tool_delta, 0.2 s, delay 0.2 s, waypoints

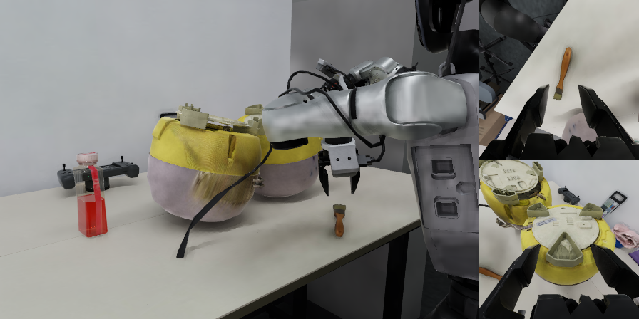R 174 84 1027, -88 48 1, -8 -16 98, 75. L 201 228 773, 11 98 16, -99 10 9, 43. Camera 319, 0 21 98, 100 0 0

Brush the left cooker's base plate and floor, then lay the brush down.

R496500502500498501503 L505498515488504520501
